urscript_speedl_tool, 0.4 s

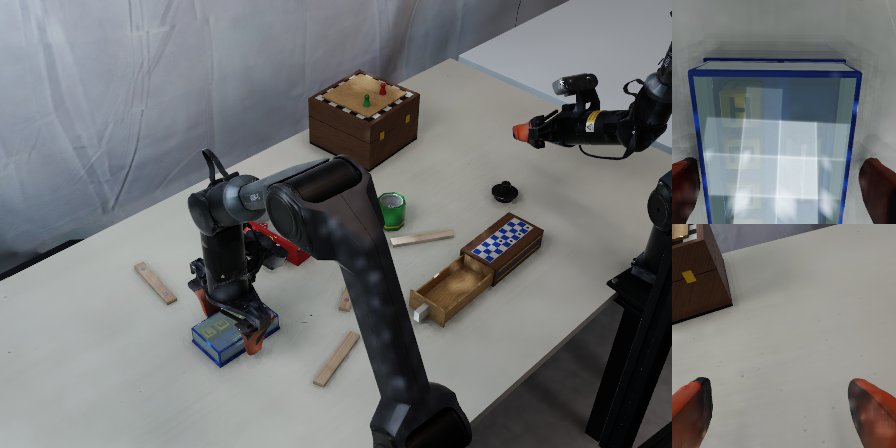R 359 764 1215, -56 45 69, 82 20 53, 71. L -153 846 803, 0 100 -2, 68 -1 -73, 87. Camera 870, 0 63 78, 100 0 0

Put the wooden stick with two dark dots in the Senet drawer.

speedl(in_tool([0.000, 0.000, 0.000, 0.00, 0.00, 0.00]), a=5) # right
rq_move(73) # right
speedl(in_tool([-0.007, -0.038, -0.091, 0.07, 0.04, -0.35]), a=5) # left
rq_move(134) # left
